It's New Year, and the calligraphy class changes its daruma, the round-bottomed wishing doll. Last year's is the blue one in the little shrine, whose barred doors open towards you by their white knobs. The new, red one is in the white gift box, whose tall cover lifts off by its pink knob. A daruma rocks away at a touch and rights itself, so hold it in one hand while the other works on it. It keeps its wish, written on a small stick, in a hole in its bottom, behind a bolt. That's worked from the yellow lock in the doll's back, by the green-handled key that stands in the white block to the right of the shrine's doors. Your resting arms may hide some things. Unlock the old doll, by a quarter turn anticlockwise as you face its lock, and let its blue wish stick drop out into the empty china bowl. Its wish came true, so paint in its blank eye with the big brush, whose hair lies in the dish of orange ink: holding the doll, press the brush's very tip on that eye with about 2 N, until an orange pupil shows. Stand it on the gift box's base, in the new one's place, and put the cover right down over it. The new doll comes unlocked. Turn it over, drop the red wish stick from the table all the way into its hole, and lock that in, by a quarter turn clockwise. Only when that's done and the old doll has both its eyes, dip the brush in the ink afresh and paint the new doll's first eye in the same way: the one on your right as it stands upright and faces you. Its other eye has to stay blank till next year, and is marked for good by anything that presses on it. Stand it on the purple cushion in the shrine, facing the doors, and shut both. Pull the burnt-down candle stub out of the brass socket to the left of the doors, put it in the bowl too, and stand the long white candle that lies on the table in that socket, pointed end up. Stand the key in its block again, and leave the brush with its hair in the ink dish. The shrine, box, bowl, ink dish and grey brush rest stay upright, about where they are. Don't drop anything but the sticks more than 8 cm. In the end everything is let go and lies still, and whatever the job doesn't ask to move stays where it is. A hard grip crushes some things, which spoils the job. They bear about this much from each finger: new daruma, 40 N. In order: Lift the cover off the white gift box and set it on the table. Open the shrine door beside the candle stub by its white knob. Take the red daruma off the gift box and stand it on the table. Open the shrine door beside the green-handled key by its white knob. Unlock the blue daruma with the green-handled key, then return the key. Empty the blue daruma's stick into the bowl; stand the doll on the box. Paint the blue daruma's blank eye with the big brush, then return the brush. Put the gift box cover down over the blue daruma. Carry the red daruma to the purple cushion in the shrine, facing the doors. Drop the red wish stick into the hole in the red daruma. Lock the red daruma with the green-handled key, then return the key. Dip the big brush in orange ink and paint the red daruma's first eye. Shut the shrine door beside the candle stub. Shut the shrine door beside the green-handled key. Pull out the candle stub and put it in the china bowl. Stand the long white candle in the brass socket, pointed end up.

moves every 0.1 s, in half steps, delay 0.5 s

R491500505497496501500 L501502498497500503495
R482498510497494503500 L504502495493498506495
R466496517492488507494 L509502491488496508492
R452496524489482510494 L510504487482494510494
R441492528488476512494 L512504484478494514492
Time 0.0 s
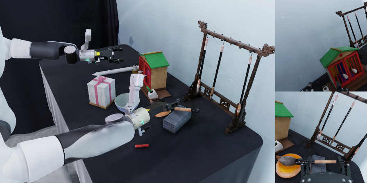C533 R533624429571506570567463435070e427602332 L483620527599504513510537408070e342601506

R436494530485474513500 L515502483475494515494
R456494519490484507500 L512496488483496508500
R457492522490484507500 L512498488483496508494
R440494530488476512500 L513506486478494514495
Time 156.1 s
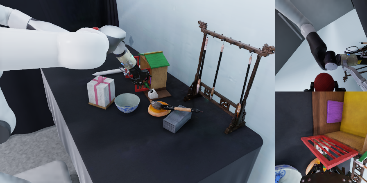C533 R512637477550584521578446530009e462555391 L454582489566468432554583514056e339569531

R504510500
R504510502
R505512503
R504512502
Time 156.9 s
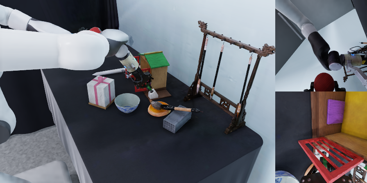C533 R515641478551584521578445530009e460558394 L454582489566468432554583514056e339569531

hold
hold
R500500500498500499521
R500500500498500499521
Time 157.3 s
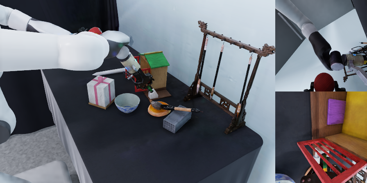C533 R516643479550584521578445530009e459559395 L454582489566468432554583514056e339569531

R500500500500500500516
hold
hold
hold
hold
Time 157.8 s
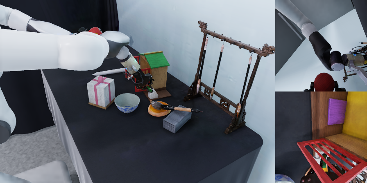C533 R516643479551584520578445530018e459559395 L454582489566468432554583514056e339569531

R496492498 L505502498504502500490
R491484496 L508506497509502500490
R492474490500498500500 L516508494515504500490
R495470482501494498500 L519514491519508502490
R504470467498488499500 L527514490525512503490
R513472453496482498500 L532518488530512503490
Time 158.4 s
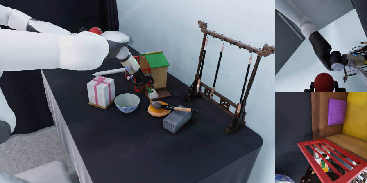C533 R515643478550584520578446530027e460558394 L454583488566469431554583515056e340569531

R529480441496476498506 L533514491530512501490
R536490435496472500506 L531514490530512503490
R531494448495482497500 L523506493519508502490
R530496450495482497500 L521506492518508499490
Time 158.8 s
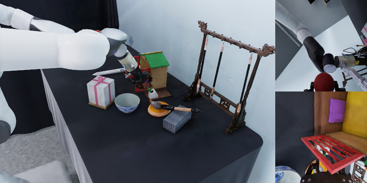C533 R513638475549584522577446534027e463554388 L457587486562481424553581523056e344569531

R529500447496472500500 L524516491525510503490
R534498445496480498500 L524508491519508502490
R534496445496480498500 L524506491520508500490
R533498443496474500500 L525516489526510501490
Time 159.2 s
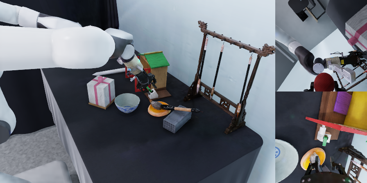C533 R518636465546585528570447547033e467549377 L462590484556497417554577534056e351568532

R533498447496482500500 L523508493520508500490
R531498452496484498500 L526510492522510501490
R528498453496478498500 L529518489530512503490
R530498454496486498500 L534514485531514503490
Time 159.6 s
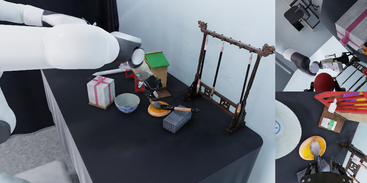C533 R523636456541585533560448560033e469545367 L465593483550511414555572542056e357566532

R521496468496492498500 L534514485531514503490
R509498486 L522506490520508500490
R507498494e499508493 L519504491515506500490
Re500508496 L520514496519508502490
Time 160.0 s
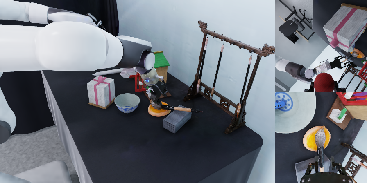C533 R528636446535586537549450571033e469543361 L470598481543528414557565550056e365564531

L522508490520508500490
L514502493511504501490
L511502496509504500490
L512506499513504501490
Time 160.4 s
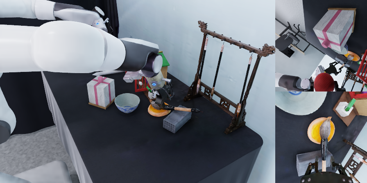C533 R531635441533587538544451575033e469543358 L475601479536544418560557557056e374560529

L513504495513506501490
L511504494509506500490
L511504496509504500490
L511504496509502500490
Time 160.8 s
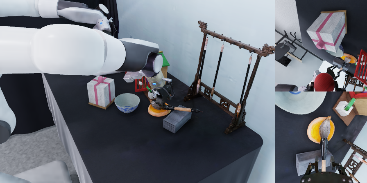C533 R532635441533587538544451575033e469543357 L478603477532553422562551560056e380557527

L508500497
L504498500
hold
hold
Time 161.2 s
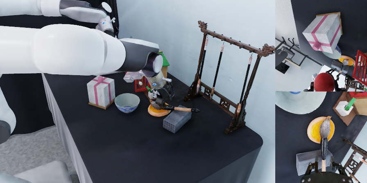C533 R532635441533587538544451575033e469544357 L479605477528560425564547561056e383556526

hold
hold
R502504501
R503508503
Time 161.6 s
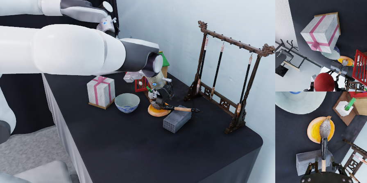C533 R532635441533587538544451575033e469544357 L480605476528562426564545562056e385555525

R503514508
R504520515
R507526519
R507528519
R502520514
R501518512
R503516512
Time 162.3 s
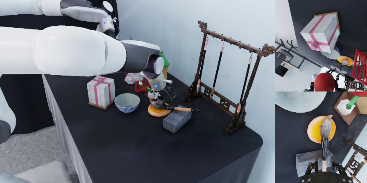C533 R533637441533587537545451575033e469545359 L481605476528562427565545562056e385555525

R503516512
R501512512
R500510509
R502512510
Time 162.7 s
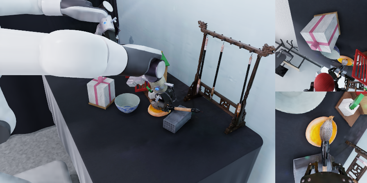C533 R534642443533587537544451575033e469548363 L481605476528562427565545562056e385555525

R502512510
R499510511
R499508511
R500504509502498501477
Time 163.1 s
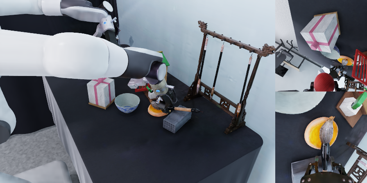C533 R535645445533587537544451575033e468551366 L481605476528562427565545562056e385555525

R497500505502498501477
R498498504500500500485
R498498504500500500490
R498498504500500500490
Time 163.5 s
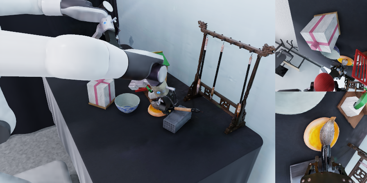C533 R536647445533587537545451575033e468552368 L481605476528562427565545562056e385555525

R498498504500500500490
R498498504
hold
hold
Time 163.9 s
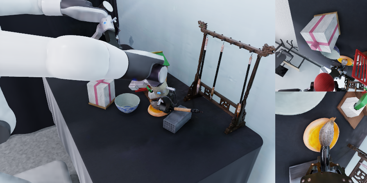C533 R536648446533587537544451575022e468553368 L481605476528562427565545562056e385555525

hold
hold
R500494500
R500488500 L500502500
R503478499496500494490
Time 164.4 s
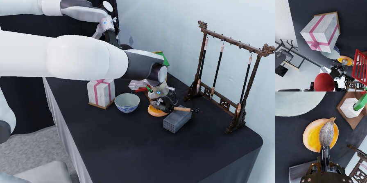C533 R536647446533587537544451575022e468552368 L481605476528562427564545562056e385555525

R504472495493500490490
R503466497486500487490
R504464495482500483490
R501464503478498477490
R502468501475498473490
R498470504475498473490
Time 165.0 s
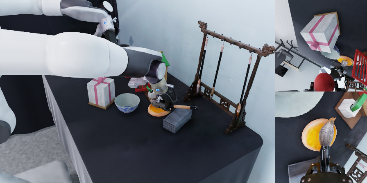C533 R536644447535587536543451576022e468550368 L481605476528562427564545562056e385555525

R499470502475498473490
R498478504476498476490
R500486504479498479490
R498502504486498487490
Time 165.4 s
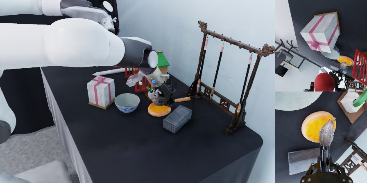C533 R537638445548585523537457582022e468544370 L481605476528562427564545562056e385555525

R499514502491500491490e498524514
R501524498494500495490e500532504 Le504490500
R496534500 Le504490500
R499526497 L501496503
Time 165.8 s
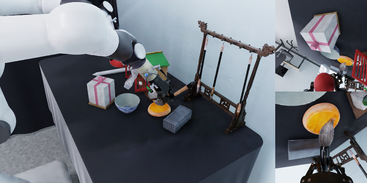C533 R537633445563578508530467589022e467541377 L481605476528562427564545562056e385555525

R500518500 L502496501
R500506500
R498500499
R498484499
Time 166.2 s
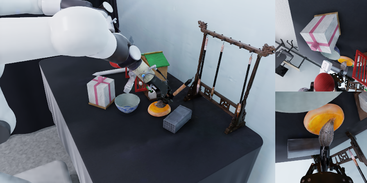C533 R537636445567574503528471592022e466544381 L480606476528562427564545562056e385554525

R500470500
R499446502501498498490
R492434503498494499490e506462472
R485426509496486498490e504458467
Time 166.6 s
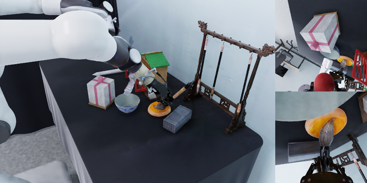C533 R537637445567574504527471592022e466544381 L481605476528562427564545562056e385554525

R478430510497484497490
R481438509497486497490
R478440510496482498490
R473436510495480497490
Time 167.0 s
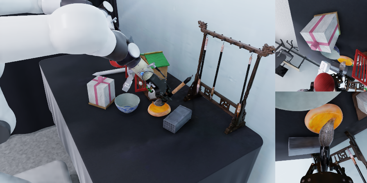C533 R535628446567574504525472593022e467539379 L481605476528562427564545562056e385554525

R473432512494478495490
R483456508497486497490
R484456506497488497490
R474446508495482497490
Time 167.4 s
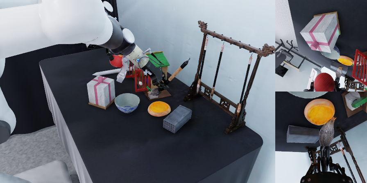C533 R530617448567574510515474595022e467532374 L481605476528562427564545562056e385553525

R470432513493478497490
R483452508497486497490
R482454511499486497490
R471448515496480498490
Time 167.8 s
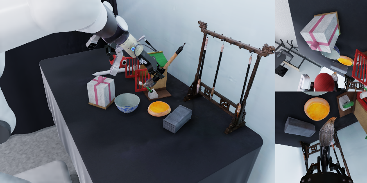C533 R525607450567573516502478597022e466524370 L481605476528562427564545562056e385553525

R468434523497478497490
R483456514499486497490e496488485
R481460518499486497490e498494486 Le503490499
R469458525497482501490 Le503488499
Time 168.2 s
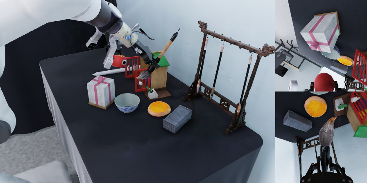C533 R519596453565573522487482598022e463516366 L481605476528562427564545562056e385553525

R461446533500478500490
R480462519503486499490
R479466521502486501490
R468460531500480500490
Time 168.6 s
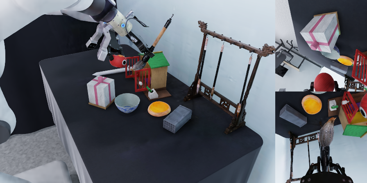C533 R513587456563572528474485595022e462512363 L481605476528562426564545562056e385553525

R461446542503478499490
R475464526502486501490
R474468528502484501490
R471466535502482501490
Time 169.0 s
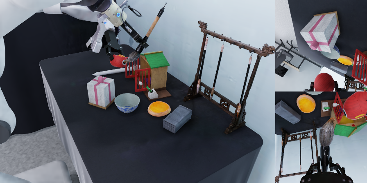C533 R507579461559573535464485592022e461510362 L481605476528562427565544562056e385552525

R470462537502482501490
R476478533500484500490
R483492532500488500490
R488500525502492501490
